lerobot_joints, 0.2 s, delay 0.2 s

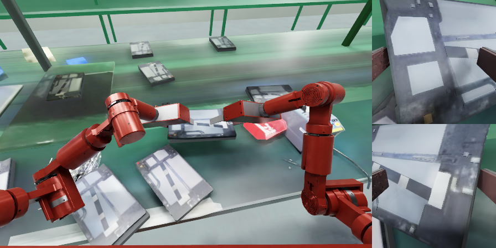R joints 146 -93 -91 -86 27 107 8, 573 -144 116, 48 46 -74, 30 -88 -36, 94. L joints -131 -102 149 -98 -10 91 -65, 571 23 110, 54 -39 -74, -19 -92 35, 94. Torso joints 528. Base. Head 0 45. Camera 108 0 569, 71 -1 -71, 0 -100 0
{"right_j1.pos": 146.4, "right_j2.pos": -92.9, "right_j3.pos": -91.4, "right_j4.pos": -86.5, "right_j5.pos": 26.8, "right_j6.pos": 106.8, "right_j7.pos": 7.9, "right_grip.pos": 100, "left_j1.pos": -131.4, "left_j2.pos": -101.8, "left_j3.pos": 149.2, "left_j4.pos": -98.4, "left_j5.pos": -9.9, "left_j6.pos": 91.0, "left_j7.pos": -64.7, "left_grip.pos": 100, "t1.pos": 527.9, "forward.pos": 0.0, "left.pos": 0.0, "turn_left.pos": 0.0, "pan.pos": 0.0, "tilt.pos": 44.9}

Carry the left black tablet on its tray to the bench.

{"right_j1.pos": 146.4, "right_j2.pos": -92.9, "right_j3.pos": -91.4, "right_j4.pos": -86.4, "right_j5.pos": 26.8, "right_j6.pos": 106.7, "right_j7.pos": 7.9, "right_grip.pos": 100, "left_j1.pos": -131.4, "left_j2.pos": -101.8, "left_j3.pos": 149.1, "left_j4.pos": -98.3, "left_j5.pos": -9.9, "left_j6.pos": 91.0, "left_j7.pos": -64.6, "left_grip.pos": 100, "t1.pos": 527.9, "forward.pos": -16.4, "left.pos": -8.2, "turn_left.pos": -2.3, "pan.pos": 0.0, "tilt.pos": 44.8}
